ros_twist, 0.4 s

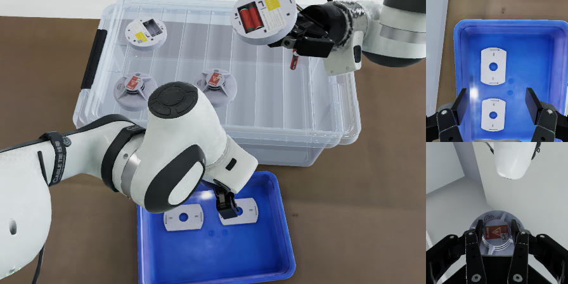R 461 -31 456, -54 73 42, -76 -64 12, 45. L 324 7 140, 3 -25 -97, -98 -19 2, 76. Camera 1 13 910, 50 4 -87, 7 -100 -1

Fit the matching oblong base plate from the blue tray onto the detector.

right_twist: {linear: {x: 0.002, y: -0.001, z: -0.001}, angular: {x: 0.00, y: 0.00, z: 0.00}}
right_gripper: {position: 0.005}
left_twist: {linear: {x: 0.004, y: -0.011, z: -0.121}, angular: {x: 0.03, y: -0.03, z: -0.04}}
left_gripper: {position: 0.076}
